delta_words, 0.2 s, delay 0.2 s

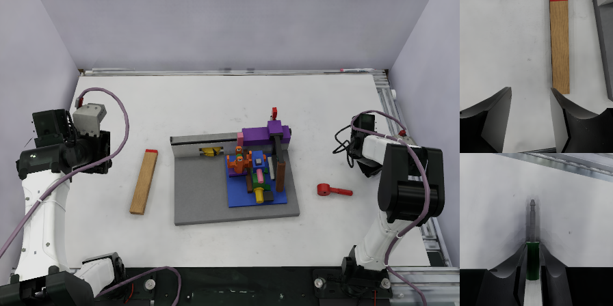R 448 935 507, 69 70 17, 24 0 -97, 13. L -331 749 432, 10 77 64, 99 1 -16, 44. Camera 954, 0 86 52, 100 0 0

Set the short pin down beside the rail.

R left 2 up 21 away 1 tipleft 1 close 13 L right 0 tipaway 0 open 1
